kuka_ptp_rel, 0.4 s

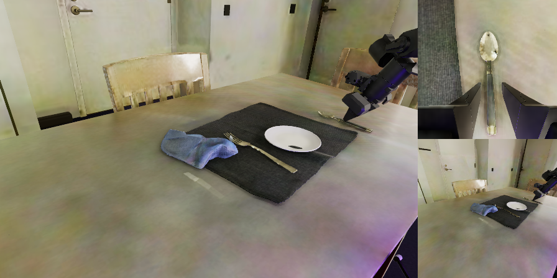R joints -35 142 113 -39 -15 -31, 482 -286 26, 45 1 -89, -2 -100 -2, 30. Camera 194 512 331, 66 -58 -47, -64 -77 3

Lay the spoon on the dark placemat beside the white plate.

PTP_REL {A1 0.08, A2 0.49, A3 -0.65, A4 1.18, A5 0.03, A6 0.08}
GRIP(29.6)
